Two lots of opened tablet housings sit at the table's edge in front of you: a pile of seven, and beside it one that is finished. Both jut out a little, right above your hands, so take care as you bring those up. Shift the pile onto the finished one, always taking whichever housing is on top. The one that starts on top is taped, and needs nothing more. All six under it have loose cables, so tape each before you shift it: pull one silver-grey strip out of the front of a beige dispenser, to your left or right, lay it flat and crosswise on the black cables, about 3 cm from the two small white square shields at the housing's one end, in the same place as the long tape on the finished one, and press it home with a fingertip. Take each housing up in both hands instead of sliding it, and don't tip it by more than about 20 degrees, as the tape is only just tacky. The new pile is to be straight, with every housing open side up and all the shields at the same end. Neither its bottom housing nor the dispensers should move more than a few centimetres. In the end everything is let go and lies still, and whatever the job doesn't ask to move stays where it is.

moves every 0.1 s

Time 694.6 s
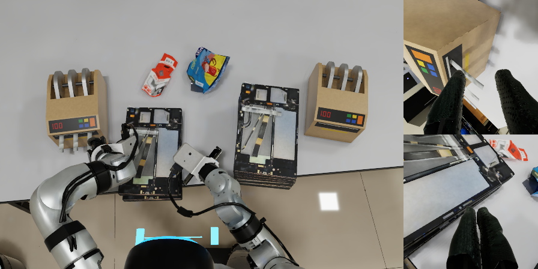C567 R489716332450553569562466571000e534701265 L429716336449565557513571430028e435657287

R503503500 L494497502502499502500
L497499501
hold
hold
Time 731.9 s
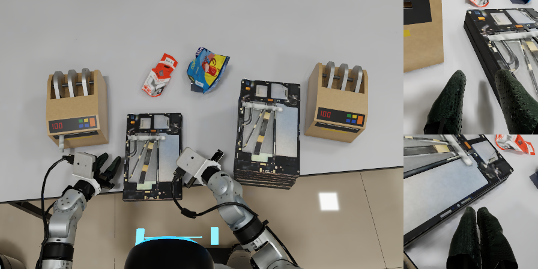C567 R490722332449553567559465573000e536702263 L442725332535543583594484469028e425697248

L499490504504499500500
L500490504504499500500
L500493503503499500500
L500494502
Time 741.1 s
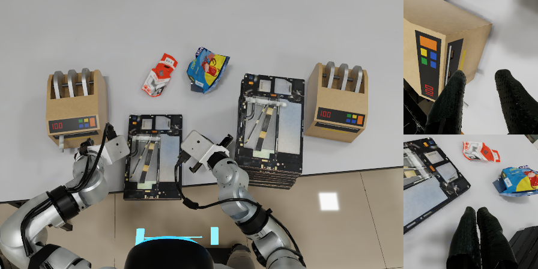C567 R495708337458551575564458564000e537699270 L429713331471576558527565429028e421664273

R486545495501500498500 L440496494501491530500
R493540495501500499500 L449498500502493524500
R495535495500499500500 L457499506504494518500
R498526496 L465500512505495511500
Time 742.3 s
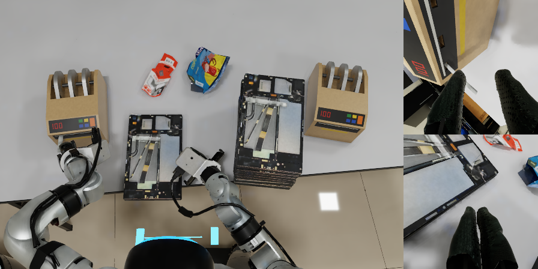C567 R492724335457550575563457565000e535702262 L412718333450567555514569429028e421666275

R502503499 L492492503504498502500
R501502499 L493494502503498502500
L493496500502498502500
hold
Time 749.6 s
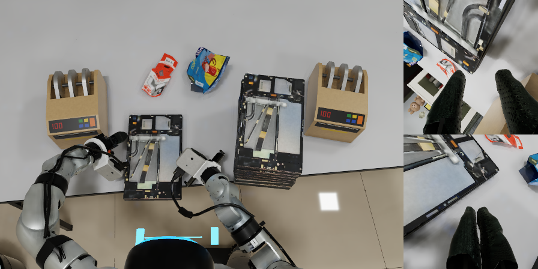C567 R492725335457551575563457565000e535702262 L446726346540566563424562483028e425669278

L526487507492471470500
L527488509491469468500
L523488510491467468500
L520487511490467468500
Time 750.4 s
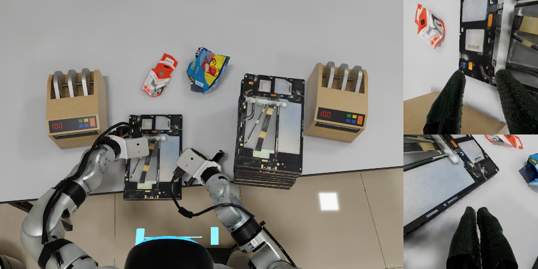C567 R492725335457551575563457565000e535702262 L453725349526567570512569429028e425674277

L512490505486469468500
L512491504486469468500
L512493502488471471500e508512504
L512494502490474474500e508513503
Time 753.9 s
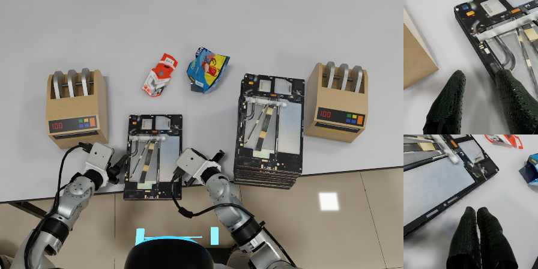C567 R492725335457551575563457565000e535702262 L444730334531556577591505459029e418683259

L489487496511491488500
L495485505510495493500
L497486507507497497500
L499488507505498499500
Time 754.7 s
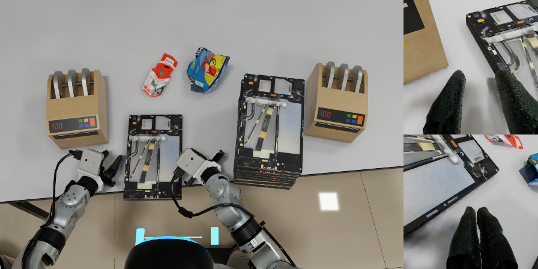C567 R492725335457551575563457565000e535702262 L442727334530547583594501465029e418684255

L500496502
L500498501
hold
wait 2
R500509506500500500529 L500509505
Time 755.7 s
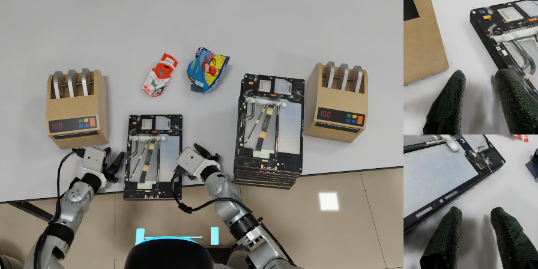C567 R492732338458551575563457565028e534702264 L442733338530545584594500466029e421690258

R493504503 L505507500
R488498500500498502500 L512502499499502500500
R484495498500497503500 L518500499499503498500
R482493497500496504500 L520500498500504498500
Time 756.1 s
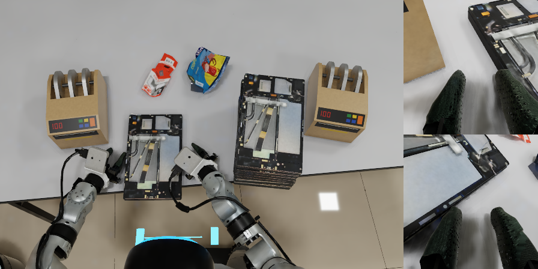C567 R491733339458551575563457564028e532701265 L443734338528546584595501467029e422690258

R478491496501495505500 L524499498500506496500
R478489496501494505500 L523498498500507496500
R478488497502494505500 L523497498501507496500
R479474496502494505500 L523482498501507496500
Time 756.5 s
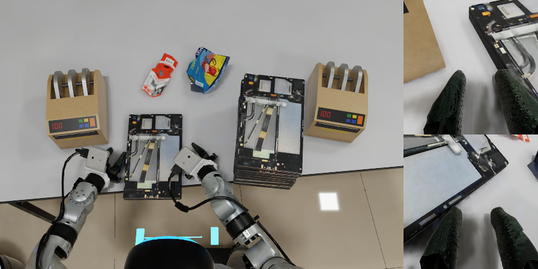C567 R491732339459551575564457564028e532701265 L443733339527546584595502468028e421689258

R480459496502493505500 L522467498502507495500
R484439496503493505500 L526448498502507494500
R490430496503493504500 L530438498501506494500
R501427496503494503500 L541434498500507494500
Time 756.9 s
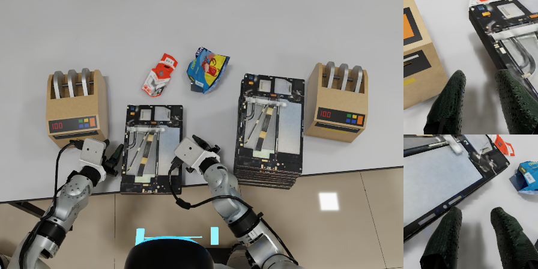C567 R492716339458551575563457565028e535700268 L444717339527546585595503468028e417681258

R511430496502495503500 L550435498501507494500
R520437496502495503500 L558441497501508494500
R524442496502495503500 L561447496500509494500
R530449497502495503500 L566456496499509495500
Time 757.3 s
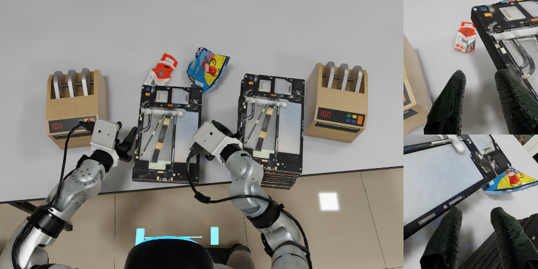C567 R506697340460550577564455563028e544694275 L458696341528543586594503467028e418676264

R534454498502496504500 L570464496499510496500
R538462499502496504500 L573473496498510497500
R540465500502495504500 L573480495497510498500e539507545
R543468502504495503500 L575485496497510498500e546506543
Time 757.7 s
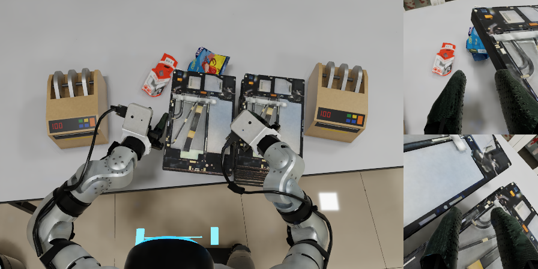C567 R526686341464550578567455560028e556688275 L478684344531540586594503465028e428676279

R544470503504494503500 L576487496498510499500
R545473504504494503500 L577488497499510499500
R546476504504494503500 L580491497499510499500
R548481504505495504500 L581495497499510499500
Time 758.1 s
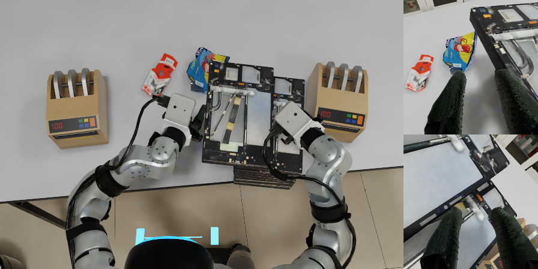C567 R547681343466549580568454557028e564684271 L500679346533540585593503463027e445676290

R549484505505495504500 L582497497500510499500
R542495505505495503500 L575507497501510499500
R537504505506495503500 L568516497502510499500
R519511503505494503500 L548519496502509499500
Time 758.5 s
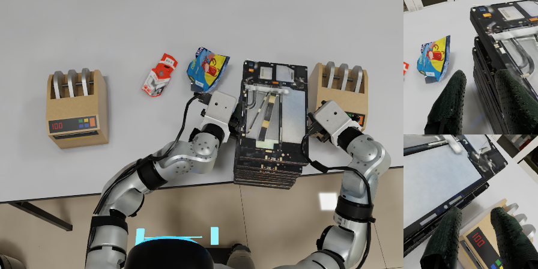C567 R566684344467547582570454555028e568682268 L518684349535541584592503460027e460675293

R506509502505494502500 L533515494503508499500
R492501501504495501500 L517506492503507499500
R487495500504497501500 L508499492503506499500e500507498
R488490500504498501500 L510493491503506499500e501504499
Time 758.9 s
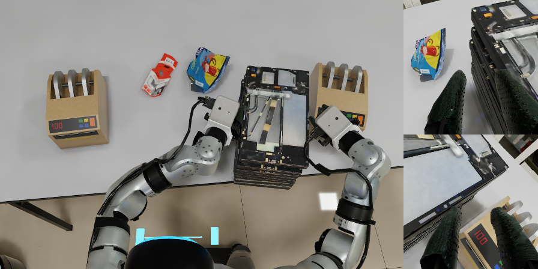C567 R566687344466546582569453555028e567684267 L518689350535541584592504460027e461678292

R491490500503498501500 L514490491502506498500
R495491500502497501500 L517489491502507498500
R495493500502497501500 L518490490502507498500
R496493501502497501500 L518490490502507498500
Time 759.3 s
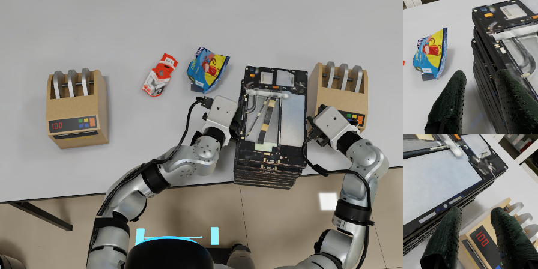C567 R566687344466546582569453555028e567684266 L518689350535541584592504460027e461678292

R495492501503497501500 L517490491503507498500
R495493501502497501500 L517491491502507498500
R495493500502497501500 L516492492502506498500
R494493500502497501500 L516493492501506498500
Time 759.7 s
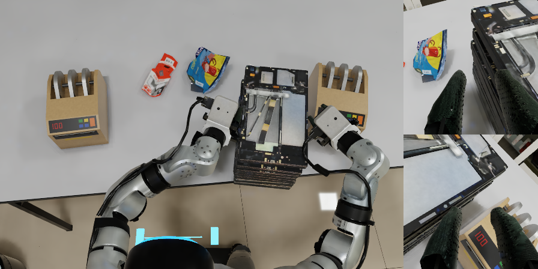C567 R566687344466545582569453555028e567684266 L518689349535540585592504460027e461678292

R494493500502497501500 L516493492501506498500
R495494500502497501500 L516493492501506498500
R495494500502497501500 L516493492501506498500
R495493500502498501500 L516493492501506498500
R495494500 L516493492501506498500
R495494500 L516493492501506498500
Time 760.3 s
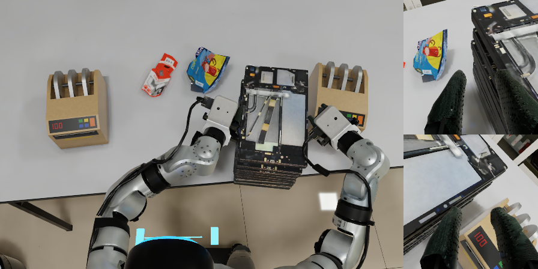C567 R566686344466545583569453554028e567684266 L518689350535540585592504460027e461678292

R495495500 L516493491501506498500
R495495500501497501500 L516493491501506498500
R495495500501497501500 L516492491502506498500
R495496500501497501500 L516493491501506498500
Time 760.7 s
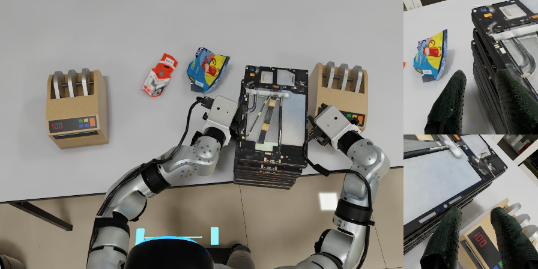C567 R566686344466545582569453555028e567684266 L518689350535540585592504460027e461678292

R495496501 L516493492501506498500
R495496501 L516493492501506498500
R495496500 L516493492501506498500
R495496500 L516493492501506498500
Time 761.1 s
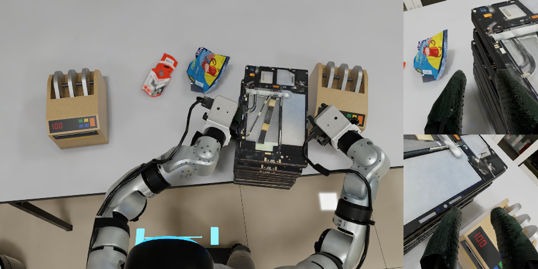C567 R566686345466545582569453555028e567684267 L518689350535540585592505460027e461678292

R495496500 L516493492501506498500
R495496500 L516493491501506498500
R497500500502497502500 L520495490501506499500
R499504501502496503500 L524498488501506500500
R498507501502496504500 L523501489501506500500
R497508501501497503500 L522503491502507500500
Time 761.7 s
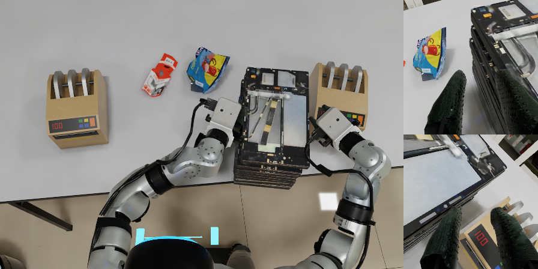C567 R567689345464544582569453555028e567684266 L519690349533541585592506461027e462679292

R495507501501497503500 L519503492501507499500
R495506500500498502500 L517504491500506499500
R495503500500499501500 L512503493500506498500
R496500499500500499500 L508502497500505498500
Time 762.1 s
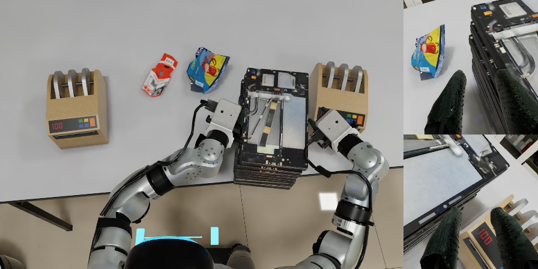C567 R567691345464544582570455555028e567685266 L519692349533541585592506461027e462679291

R498499499500501498500 L503502499501505498500
R501500500500502497500 L498502501501504499500
R509499493 L491500499501503500500
R518498486 L483498497
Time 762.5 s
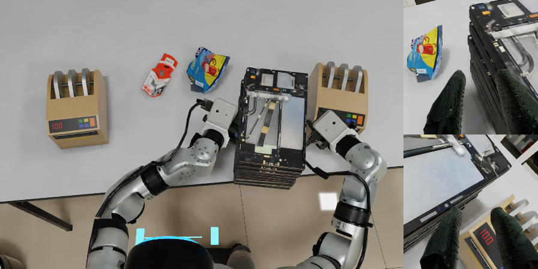C567 R567691343465545582568453556028e567686264 L518692349539540583590503456028e458680291

R524496476 L477497491
R525495469 L471497490
R519495472 L479497488
R515494479 L486497490
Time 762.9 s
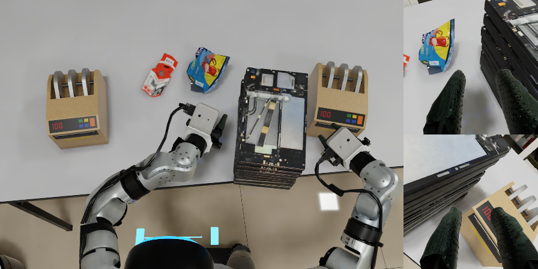C567 R572692335465546581569454556028e569687258 L509692347539540583590504456028e450682290

R511494490 L492498495
R509496495 L495500498
R508498498 L496501501
R508499498 L496501502
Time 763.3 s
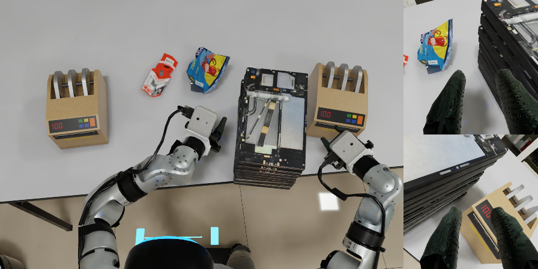C567 R573690333464545582568453556028e570687256 L509691345541540582589503454028e449682289

R508500498499503500500 L496501502
R508500498499503500500 L496501502
R506500499 L497501502
R505500499 L498500501
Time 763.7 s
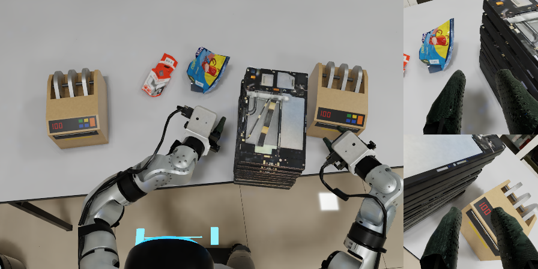C567 R574690332466545582569453555028e570686256 L508691345540540583589504455028e449682289

R503500499
hold
hold
hold
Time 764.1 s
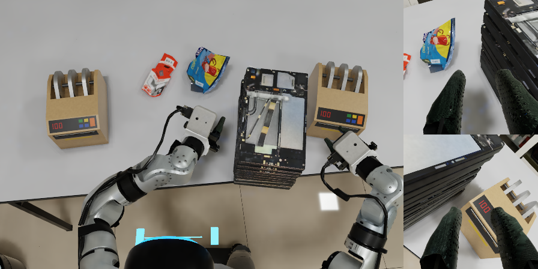C567 R575690332466545583570453554028e570686255 L508692345539540583589504455028e449682289

hold
hold
hold
hold
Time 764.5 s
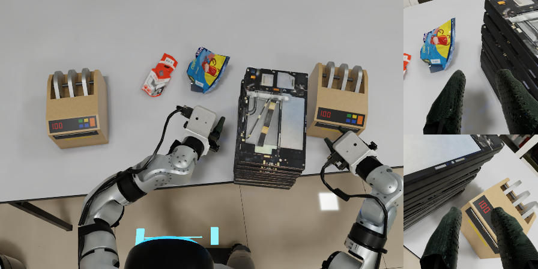C567 R575690332466545583570453554028e570686255 L508692345539540583589504455028e449682289

hold
hold
hold
hold
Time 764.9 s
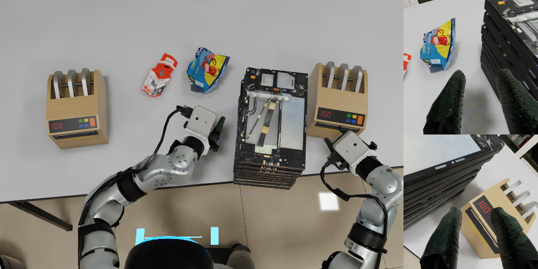C567 R575690332466545583570453554028e570686255 L508691345539540583589504455028e449682289

hold
hold
hold
hold
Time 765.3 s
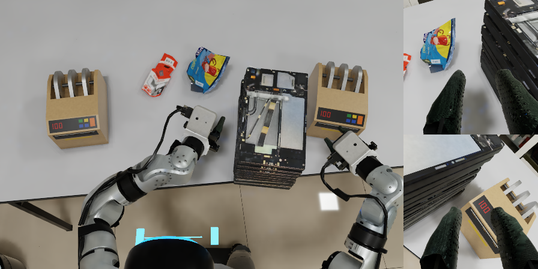C567 R575690332466545583570453554028e570686255 L508691345539540583589504455028e449682289

done
